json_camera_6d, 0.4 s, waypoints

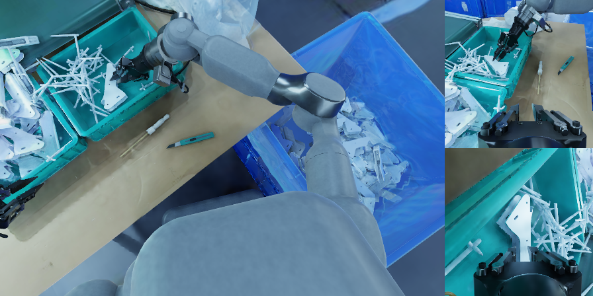R -323 -204 906, -77 19 60, -63 -17 -76, 19. L -417 77 677, 43 -46 77, 82 55 -13, 22. Camera 857, 0 -24 -97
{"right": {"position": [-0.323, -0.204, 0.906], "rotation": [0.048, 0.967, -0.251, -0.632, -0.165, -0.757], "gripper": 0.019}, "left": {"position": [-0.417, 0.077, 0.677], "rotation": [0.366, -0.693, -0.621, 0.823, 0.553, -0.132], "gripper": 0.022}}

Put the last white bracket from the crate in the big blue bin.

{"right": {"position": [-0.323, -0.204, 0.903], "rotation": [0.048, 0.968, -0.248, -0.631, -0.163, -0.758], "gripper": 0.000}, "left": {"position": [-0.417, 0.077, 0.677], "rotation": [0.368, -0.694, -0.619, 0.822, 0.553, -0.131], "gripper": 0.022}}
